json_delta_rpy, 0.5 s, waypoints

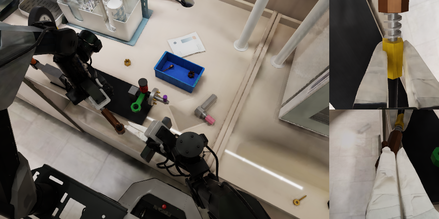R 277 179 131, 9 98 -17, 100 -9 0, 0. L 313 329 68, -9 -18 -98, -93 35 2, 17. Camera 145 13 695, 35 17 -92, 44 -90 0

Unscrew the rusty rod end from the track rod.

{"right": {"position": {"x": -0.2, "y": 0.0, "z": 0.1}, "rotation": {"roll": 0.0, "pitch": 0.2, "yaw": 0.0}}, "left": {"position": {"x": -2.2, "y": 0.2, "z": 17.6}, "rotation": {"roll": -10.0, "pitch": 2.3, "yaw": -3.0}, "grip": 0.00}}
